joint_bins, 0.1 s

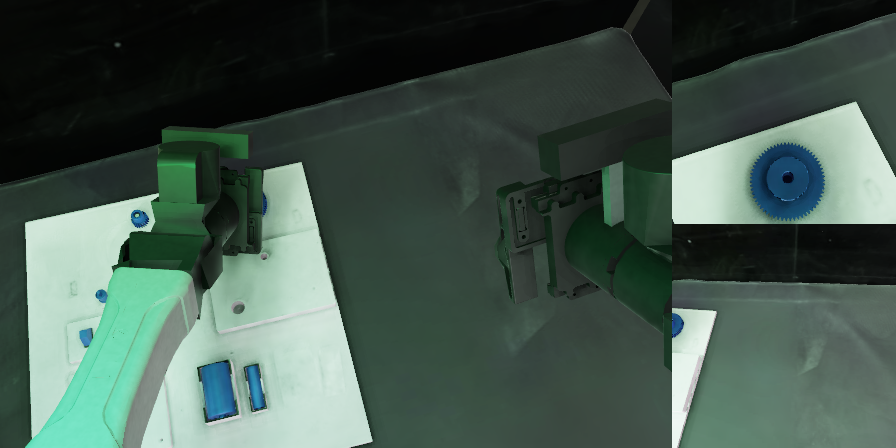R joints 1 72 71 -40 0 0, 340 -244 236, 76 1 -65, 1 -100 0, 73. L joints -22 135 108 -20 1 1, 543 28 43, 63 -27 -73, -39 -92 1, 48. Camera 182 -7 757, 41 -11 -91, -31 -95 -2

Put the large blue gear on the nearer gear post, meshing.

128 128 128 128 128 128 253 128 133 135 126 128 128 169
